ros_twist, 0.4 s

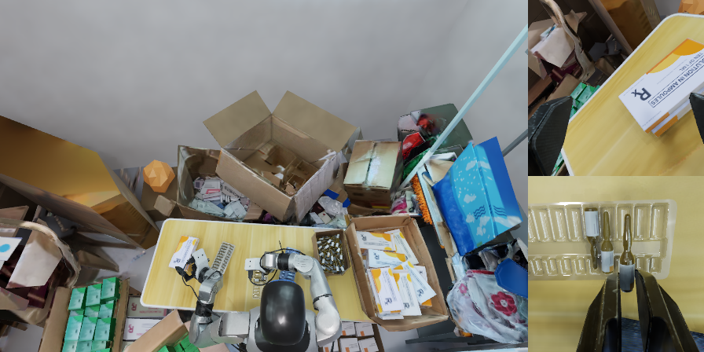R 239 62 42, -1 12 -99, 100 0 -2, 9. L 235 382 144, 46 81 -36, 66 -58 -48, 81. Camera -87 45 1249, 57 3 -82, 5 -100 0

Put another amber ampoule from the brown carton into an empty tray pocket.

right_twist: {linear: {x: 0.000, y: 0.002, z: -0.018}, angular: {x: 0.00, y: 0.00, z: 0.00}}
right_gripper: {position: 0.002}
left_twist: {linear: {x: 0.000, y: 0.000, z: 0.000}, angular: {x: 0.00, y: 0.00, z: 0.00}}
left_gripper: {position: 0.082}
